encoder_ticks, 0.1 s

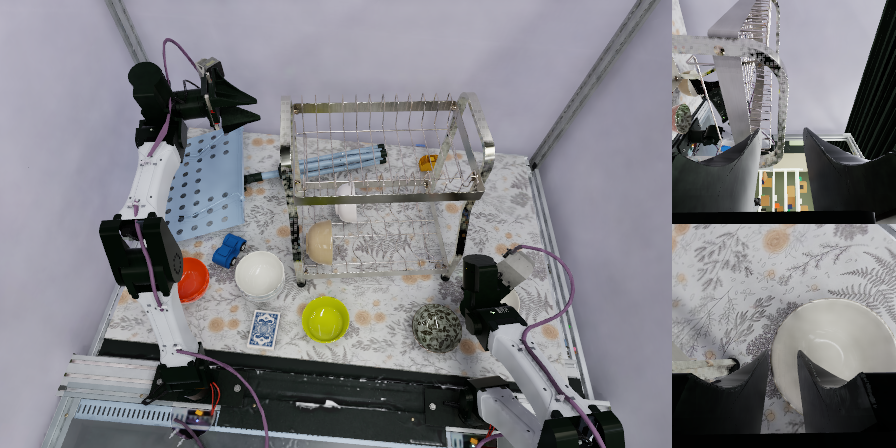R joints 12 59 26 -11 38 39, 273 -338 86, 68 -49 -54, -64 -76 -12, 28. L joints 9 116 110 19 84 -106, 462 209 410, 27 -96 2, 4 4 100, 38. Camera -123 6 954, 52 2 -85, 8 -100 2
2179,2717,2341,1920,2484,2492,28,2152,3369,3304,2265,3002,837,38

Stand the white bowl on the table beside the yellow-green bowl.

2243,2645,2420,1782,2441,2542,33,2145,3362,3302,2302,3011,820,38
